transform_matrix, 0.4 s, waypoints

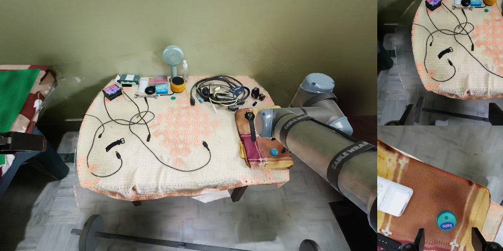R 566 -381 85, 0 0 -100, -95 -32 0, 60. L 374 310 421, 48 -2 -88, 0 -100 2, 88. Camera 146 -4 762, 62 -3 -79, -4 -100 0
right matrix: 0.316 -0.949 -0.005 0.566 -0.949 -0.316 0.000 -0.381 -0.002 0.005 -1.000 0.085; gripper: 0.060
left matrix: 0.877 0.003 0.480 0.374 0.013 -1.000 -0.018 0.310 0.480 0.022 -0.877 0.421; gripper: 0.088

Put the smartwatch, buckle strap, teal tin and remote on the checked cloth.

right matrix: 0.664 -0.732 0.154 0.532 -0.737 -0.675 -0.027 -0.341 0.124 -0.095 -0.988 0.226
